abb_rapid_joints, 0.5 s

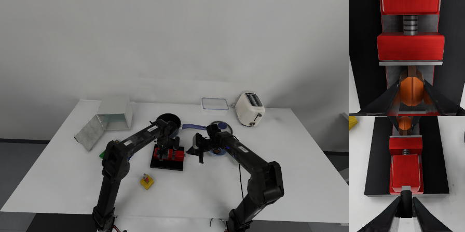R joints 16 96 72 -45 -40 -62, 323 -92 93, 4 70 -71, 100 -8 -2, 13. L joints -35 120 105 -74 -1 58, 331 61 57, -1 0 -100, -100 7 1, 23. Camera -80 8 824, 68 -1 -73, 3 -100 3
T_ROB_R: MoveAbsJ [16.4,96.2,71.6,-44.9,-40.1,-62.4], vmax, fine, tool0;
T_ROB_R: g_MoveTo 12.9;
T_ROB_L: MoveAbsJ [-35.5,119.6,105.0,-73.7,-0.9,58.0], vmax, fine, tool0;
T_ROB_L: g_MoveTo 23.4;

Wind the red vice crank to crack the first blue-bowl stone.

T_ROB_R: MoveAbsJ [14.6,103.3,76.6,-44.2,-40.7,-64.5], vmax, fine, tool0;
T_ROB_R: g_MoveTo 3.5;
T_ROB_L: g_MoveTo 12.5;
